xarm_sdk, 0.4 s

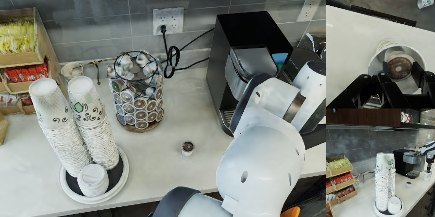R 569 -395 114, -3 0 -100, -34 94 1, 40. Camera 141 -7 865, 63 -3 -78, -4 -100 0
arm.set_servo_cartesian([568.6, -395.5, 113.7, 179.5, -1.7, -160.2])
arm.set_gripper_position(383)

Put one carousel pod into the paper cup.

arm.set_servo_cartesian([575.2, -397.3, 101.7, 180.0, 0.1, -159.8])
arm.set_gripper_position(382)
